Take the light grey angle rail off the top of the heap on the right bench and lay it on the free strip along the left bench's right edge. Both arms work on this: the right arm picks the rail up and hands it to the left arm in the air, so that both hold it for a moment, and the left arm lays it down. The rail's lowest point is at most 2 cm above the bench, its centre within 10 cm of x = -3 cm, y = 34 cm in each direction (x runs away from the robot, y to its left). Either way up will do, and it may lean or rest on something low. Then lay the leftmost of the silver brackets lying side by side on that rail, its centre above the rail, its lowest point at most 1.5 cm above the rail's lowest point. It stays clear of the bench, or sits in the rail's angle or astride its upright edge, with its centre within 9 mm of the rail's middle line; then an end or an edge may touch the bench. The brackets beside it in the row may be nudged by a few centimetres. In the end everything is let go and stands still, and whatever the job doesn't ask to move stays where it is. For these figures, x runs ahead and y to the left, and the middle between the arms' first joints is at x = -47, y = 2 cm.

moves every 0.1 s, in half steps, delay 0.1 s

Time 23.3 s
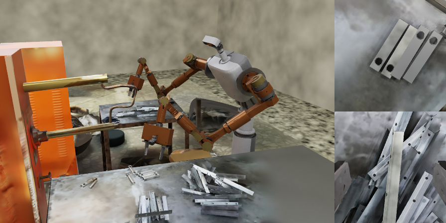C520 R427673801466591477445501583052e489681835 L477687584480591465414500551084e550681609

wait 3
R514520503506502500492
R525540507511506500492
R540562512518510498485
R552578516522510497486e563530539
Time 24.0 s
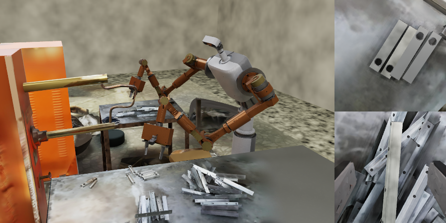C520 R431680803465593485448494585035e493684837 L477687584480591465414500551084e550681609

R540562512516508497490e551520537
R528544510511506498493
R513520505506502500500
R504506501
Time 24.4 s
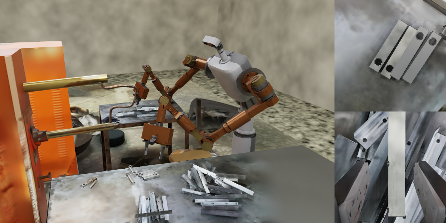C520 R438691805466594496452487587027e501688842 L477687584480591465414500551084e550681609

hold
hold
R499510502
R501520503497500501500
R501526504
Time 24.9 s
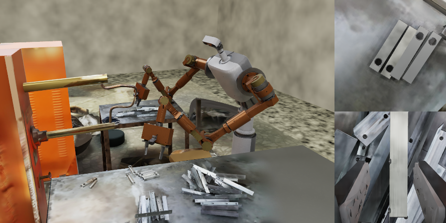C520 R438692805465594495452487587027e504689842 L477687584480591465414500551084e550681609

R500530506497502501500
R501528504
R503524503498500499500
R501512503498500499474e512500515
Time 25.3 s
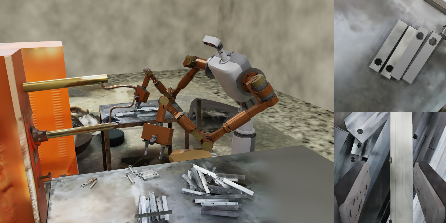C520 R438698806464593494453488587027e509691844 L477687584480591465414500551084e550681609

R499504502500500500474e503494516
R499500502500500500495
hold
hold
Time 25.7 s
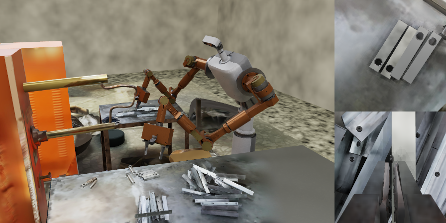C520 R438698805464593493452488587002e509691845 L477687584480591465414500551084e550681610

hold
R500476500 L500498517503500499500
R500452500 L500496536505498498500
R501430490500498500499 L500494568508496494491
R507416479499494502500 L499490593513494494491
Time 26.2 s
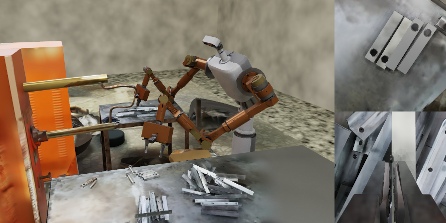C520 R438690805466594493452489587002e504689843 L478686592482593468413500549078e548679614

R522442442495486502499 L497486611515494495490e478474550
R536476409494480500499 L497486618515492495492e481472548
R548496386494474500499e480508442 L498486616513494494490
R554502375494472500499e488512437 L497486618515494495492
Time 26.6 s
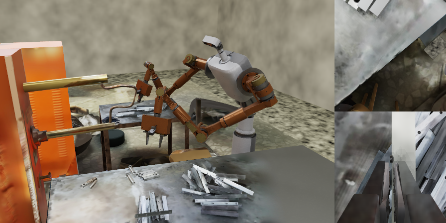C520 R446682787467593485440492580002e495687832 L477683617488597477410499543063e544673626

R557506374494470500499 L498486620515494495490
R556504371492470499499 L498486620515494493492e486466546
R556504371492470499499 L498486620515492493490e486466535
R556504371494470500499 L498486616515494495492
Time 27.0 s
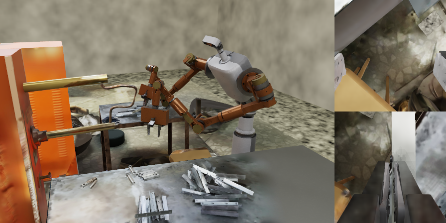C520 R458684760472592473424496565002e495690816 L477681642494599488407499536049e541666638

R557504372494470500499 L499486618515494495490
R558504370492470499499 L498486616515494495492
R558504370492470499499 L498486614515494495491
R557504372494470500499 L499486612513492494492
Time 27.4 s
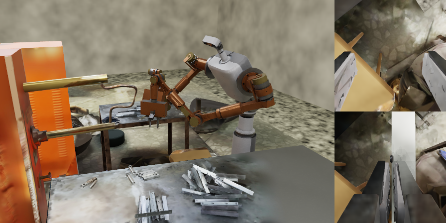C520 R471685732480590463411499546002e499693797 L476678668499600500405500531035e537658641

R553504385494474500499e574518380 L498486597513494494492
R551504395492478497499 L498488580510496495494
R534502427496484499499 L498492554507498498500
R523500451498490499499 L498494535504498499500
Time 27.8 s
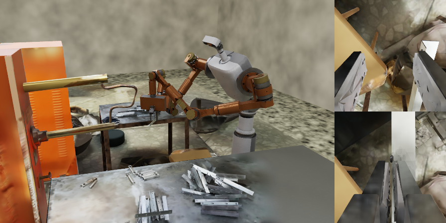C520 R481686710487589456405500530002e510695778 L476676687503600508404500528028e533650642

R512500477 L500498517e492488493
R504500495e498500506
Re492500510
hold
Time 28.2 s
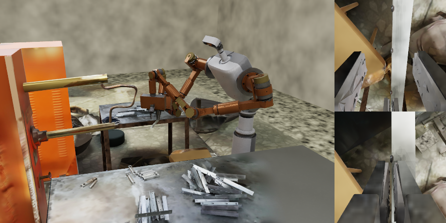C520 R482686708488589456404501528002e514695772 L476676688503600508404501527028e532649641

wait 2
L500514500
L500528500
L500536500501502498500
L500542500e497510467
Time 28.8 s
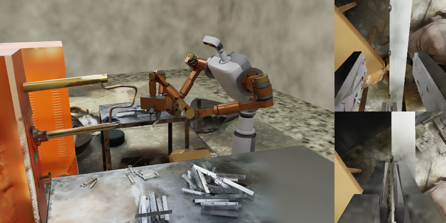C520 R482686708488589456404501528002e514695773 L476680689503600509404500527028e532650640

L500536500e492506461
L499530496
L498514499500500500472
L500504500500500500472
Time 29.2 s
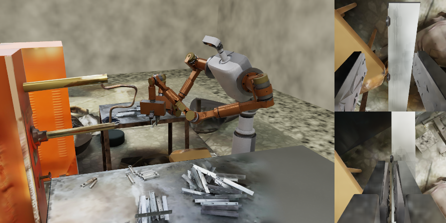C520 R482686708488589456404501528002e514695773 L476686688504600509404501527007e532652636

L500500500500500500493
hold
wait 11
R500500500500500500533
R500500500500500500533
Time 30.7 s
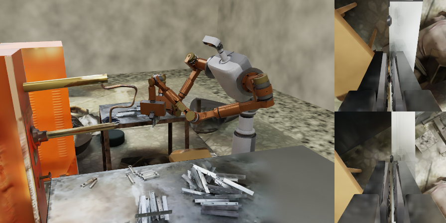C520 R482686708488589456404501528019e517694769 L476686688504600509404501527002e532652635

R502480511500500500515
R505462521 Le488488473
R516466539498500499510e565480423 L503512478e489500452
R522474558498502495510e496496499 L500522451
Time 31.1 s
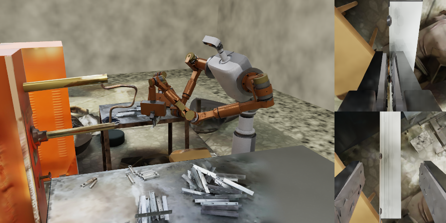C520 R483680712487588455404500527041e524692760 L476686687502600509404500527002e532653630

R508486556500500500509 L516524417501518498499
R505496540502500501507 L533522387501536498499
R504498520 L538522371501542498499
R501500504e480504521 L542518368501544496499
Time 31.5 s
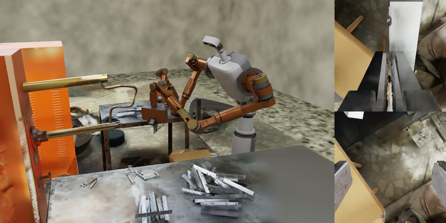C520 R484678721487588455404501529050e523692761 L481691665505599509413500549002e534660613

Re477506524 L542518366501544496499
L542518366501546498499
L544518367501546498499
L544516367501546496499
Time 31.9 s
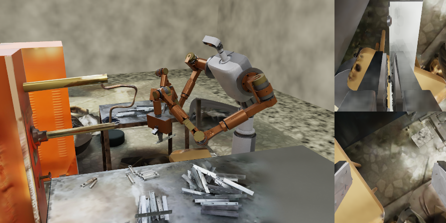C520 R484678722487588455404500529050e520693764 L489694636509599507436500577002e541666590

Re483502517 L544516367501546496499
Re480504521 L544516367501544498499e552512406
L539528389499536497499e554516425
L535540411499530496499
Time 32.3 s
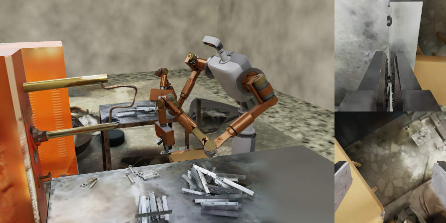C520 R484678722487589455404500528050e519693765 L497697608511599504464500593002e551669571

L525560445501516496499
L516576472
Re484502516 L512560491
Re486502516 L509536499
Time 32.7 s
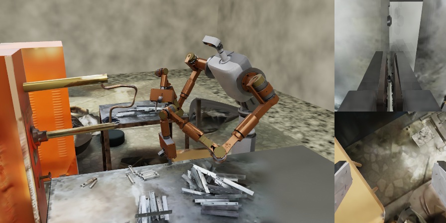C520 R485678722487588455404501528050e518693766 L501710599513599504470500596002e559672563

L507526505
L507522505
L507512505
L505506504
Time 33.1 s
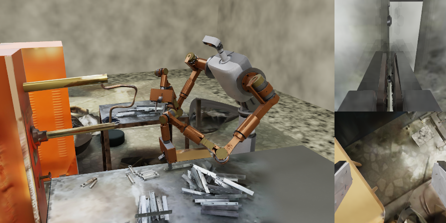C520 R485678722487589455404500528050e517693767 L501713599512599504470500596002e561674563

L505504504
L506502506
L504502506
L505502504
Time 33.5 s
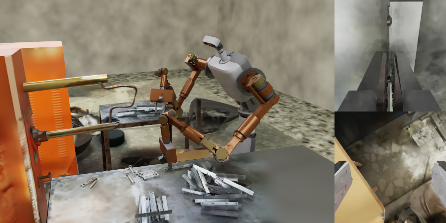C520 R485678722487589455404500528050e517693767 L501714599513599504471500596002e561674563

L503502503
L503502503
hold
hold
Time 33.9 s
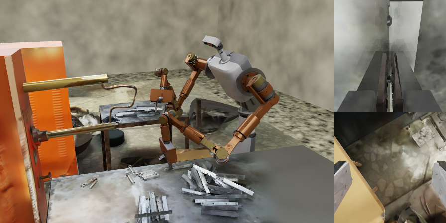C520 R485678722487589455404500528050e517693767 L501714599513599504471500596002e561673563

hold
L500500500500502500525
L500498500500502500525
L500476500500500500509
L500456500
L486442491497498508500
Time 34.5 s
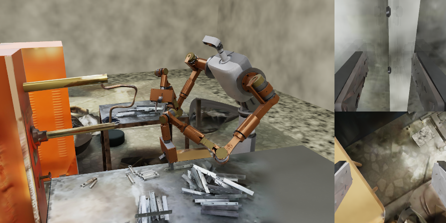C520 R485678722487589455404500528050e517693767 L502710600514599504471500596026e560672562

L475436481495496513500
L444454455488490530508
L416474432482484545508
L418482431483482543508e520502479
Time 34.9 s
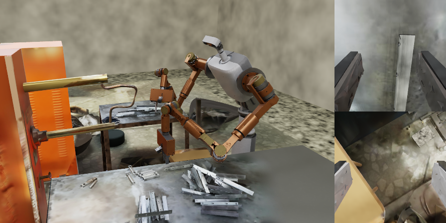C520 R485678722487589455404500528050e517693767 L489699591491600496464501593034e559668559

L425486436484484539506e521508488
L446490456488490528500
L467494472492494518500
L484496486497496509500
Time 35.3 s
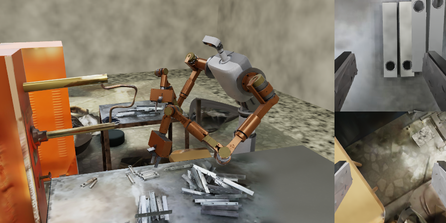C520 R485678722487589455404500528050e517693767 L477697581470594485455500589040e562669555

L498500495
hold
hold
L514510509504502489500
L529520519509502480500
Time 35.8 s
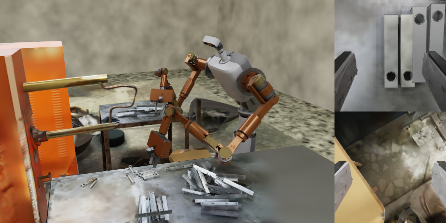C520 R485678722487589455404500528050e517693767 L478699580473595486455501589040e563669556

L546536527515502469492
L556544534520502460492
L543550528515500469500
L526554517508500482500
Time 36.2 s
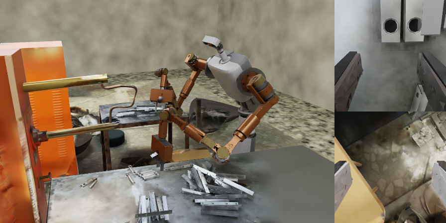C520 R485678722487589455404500528050e517693767 L488707586496600498455501589033e561671559

L510548508505500491500
L504542501
L502522501
L502504501e501508509
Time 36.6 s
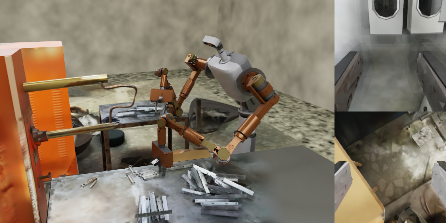C520 R485678722487589455404500528050e517693767 L490716587501600500455500589033e562673560

Le499506508
hold
hold
hold
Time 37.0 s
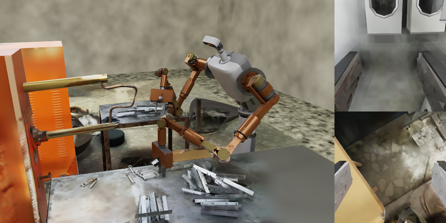C520 R485678722487589455404500528050e517693767 L489715588500600500455500589033e562673561

L491500495
L482500490
L479500488
L476498490
L478498490
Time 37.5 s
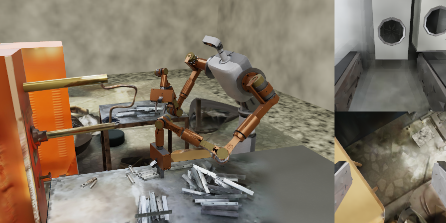C520 R485678722487589455404500528050e517693767 L486716585501600500455500589033e561672561

L481498489
L489498494500500500467
L496500499500500500467
L500500500500502500484
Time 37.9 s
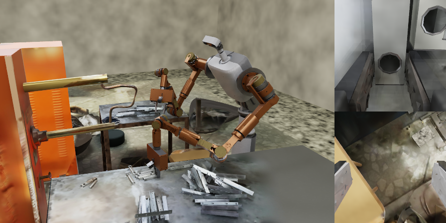C520 R485678722487589455404500528050e517693767 L483715583501600500455500589018e559671562

L500500500500500500484
L500500500500500500484
hold
L500482500
L500462500
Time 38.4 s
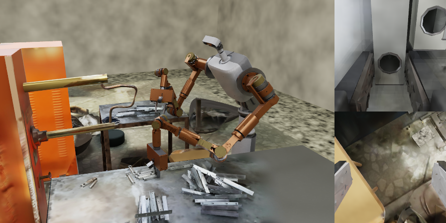C520 R485678722487589455404500528050e517693767 L483714583501600500456501590017e558670562

L510454508
L521454514500504500490
L549476530500512500490
L575494545500514500490
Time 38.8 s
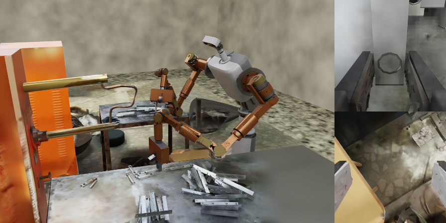C520 R485678722487589455404500528050e517693767 L488705588500600500459500591017e559671561

L594504554500516500490
L600506560500520500490e548552519
L590512552501514498490e544550526
L575514545
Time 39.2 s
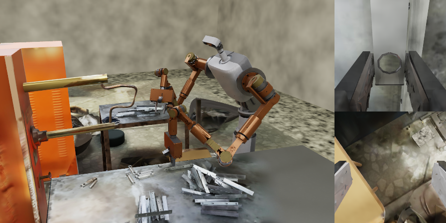C520 R485678722487589455404500528050e517693767 L508706600500600500471500596017e567678563

L553512531
L533510520
L516504510
L504502501
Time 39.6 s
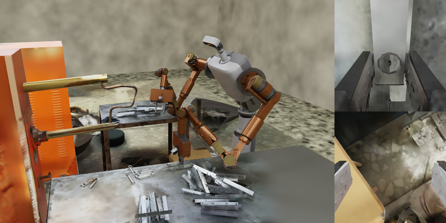C520 R485678722487589455404500528050e517693767 L516708604501600500471500596017e572683565

hold
hold
L499508502
L499516504
L501518504
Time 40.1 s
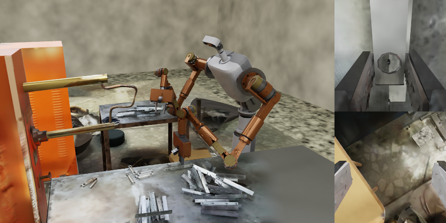C520 R485678722487589455404500528050e517693767 L516709604501600500470500596017e573684565

L501518504
L498516506
L498516506
L499510502
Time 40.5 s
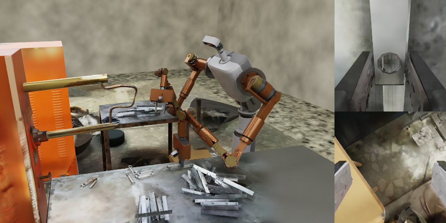C520 R485678722487589455404500528050e517693767 L516713605501600500470500596018e574685566

hold
hold
hold
L500500500500502500519
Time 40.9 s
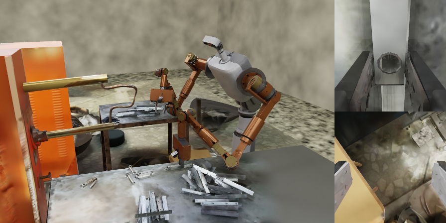C520 R485678722487589455404500528050e517693767 L516713606501600500470500596018e574685566

L500498500500502500519
L500480500500500500508
L500462500
L490432499497500508511
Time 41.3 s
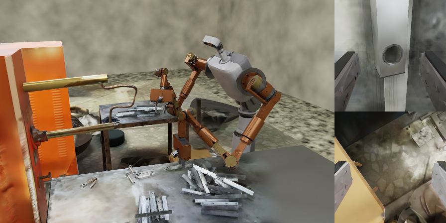C520 R485678722487589455404500528050e517693767 L516710605501600500471501596036e572683566

L480406495495500515511
L467412491493502525529
L457426489491502531527e473482503
L467448491494500523518e480490508
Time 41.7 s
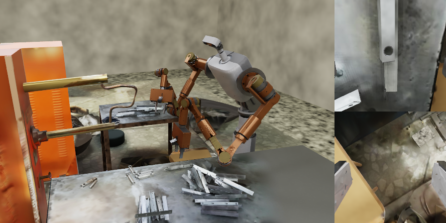C520 R485678722487589455404500528050e517693767 L510692603484599495471501596074e565679566

L480468495497500516510
L491484497497500508500
L498496499
hold
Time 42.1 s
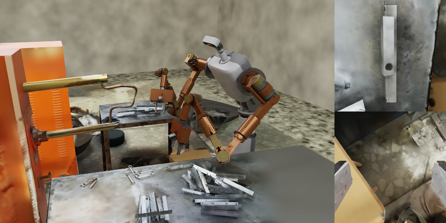C520 R485678722487589455404500528050e517693767 L507688603477597493471500596084e564678567

hold
hold
hold
hold
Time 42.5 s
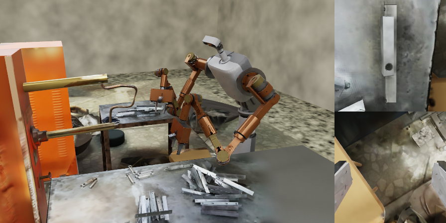C520 R485678722487589455404500528050e517693767 L507688603477597493471500596084e563678567

hold
hold
hold
hold
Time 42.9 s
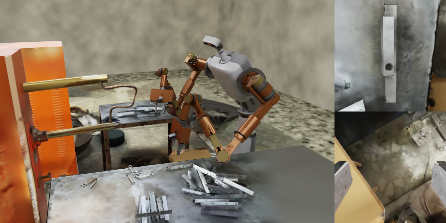C520 R485678722487589455404500528050e517693767 L507688603477597493471500596084e563678567

hold
hold
hold
